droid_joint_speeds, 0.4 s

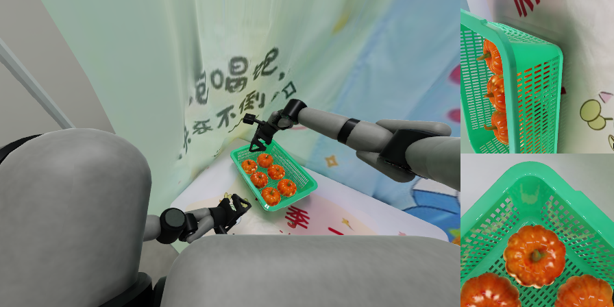R joints -49 26 -52 -78 16 41 -46, 598 -48 199, 17 44 -88, 94 -34 1, 88. L joints -24 69 -81 -126 -68 4 -2, 301 22 147, 36 -73 -58, -26 52 -81, 89. Torso joints 684. Base. Camera 66 61 686, 69 0 -72, 0 -100 1

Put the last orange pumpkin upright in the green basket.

done
